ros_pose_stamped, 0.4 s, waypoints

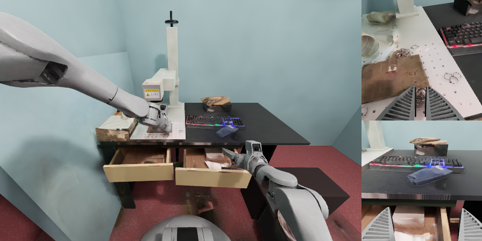R 423 -270 9, 91 0 -41, 0 -100 0, 119. L 573 111 46, 71 -11 -69, -21 -98 -7, 17. Base. Camera -121 26 510, 87 0 -50, 0 -100 0
right_pose: {position: {x: 0.4233, y: -0.2702, z: 0.0087}, orientation: {x: 0.839, y: 0.001, z: 0.544, w: 0.002}}
right_gripper: {position: 0.1188}
left_pose: {position: {x: 0.5725, y: 0.1111, z: 0.0457}, orientation: {x: 0.913, y: -0.111, z: 0.392, w: 0.012}}
left_gripper: {position: 0.0172}
base: {forward: 0.0000, left: 0.0000, turn_left: 0.000}

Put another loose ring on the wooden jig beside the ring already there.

right_pose: {position: {x: 0.4235, y: -0.2702, z: 0.0085}, orientation: {x: 0.840, y: 0.001, z: 0.543, w: 0.002}}
left_pose: {position: {x: 0.5768, y: 0.1172, z: 0.0476}, orientation: {x: 0.915, y: -0.107, z: 0.388, w: 0.014}}
left_gripper: {position: 0.0045}
base: {forward: -0.0002, left: 0.0002, turn_left: 0.000}
